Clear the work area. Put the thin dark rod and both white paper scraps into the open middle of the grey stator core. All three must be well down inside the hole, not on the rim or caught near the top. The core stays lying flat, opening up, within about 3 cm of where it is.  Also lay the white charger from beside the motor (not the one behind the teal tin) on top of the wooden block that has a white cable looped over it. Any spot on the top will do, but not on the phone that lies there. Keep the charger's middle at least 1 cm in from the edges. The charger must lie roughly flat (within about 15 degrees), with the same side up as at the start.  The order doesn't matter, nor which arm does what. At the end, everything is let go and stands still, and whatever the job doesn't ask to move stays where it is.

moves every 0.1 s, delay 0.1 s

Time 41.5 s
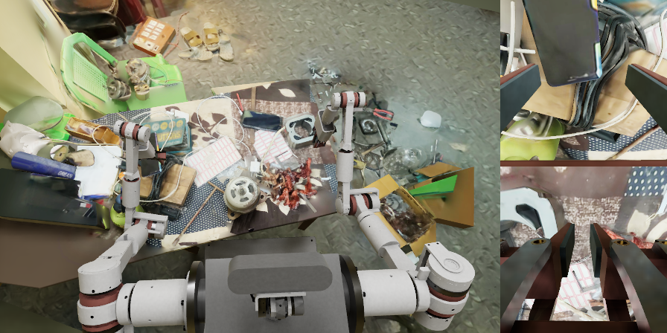C570 R560791376499600500515500401015e576760306 L398786356497600503600502507079e396767293

R519514448500504500500e509531459
R516512449500504499500e508526461
R513508456500503499500e507521466
R510506465500502500500e506515473
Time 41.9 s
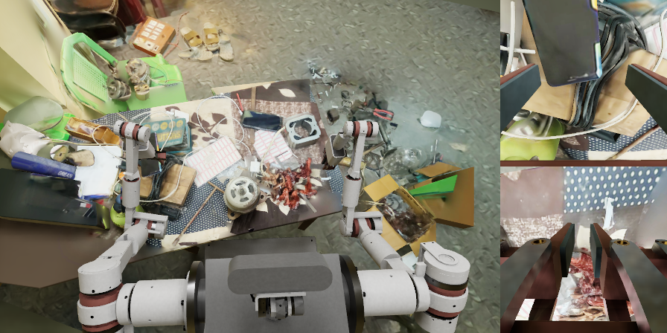C570 R569796353499600500507500400015e580772290 L398786356497600503600502507079e396767293

R506504479e504509483
R502502492e501503494
hold
hold
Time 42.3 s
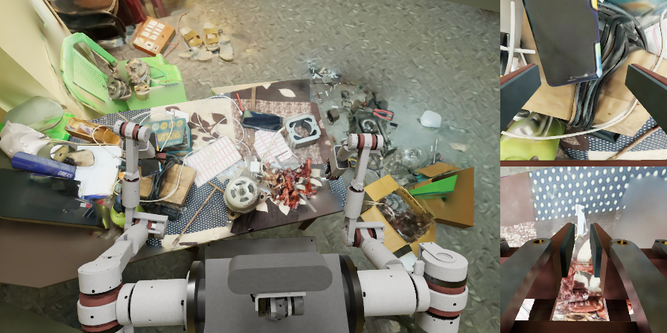C570 R571797347499600500506500400015e581776284 L398786356497600503600502507079e396767293

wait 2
R499511501500502500500e498503494
R498532503500506500500e495507481
R498536501500506500500e496508479
R499518498e498504489
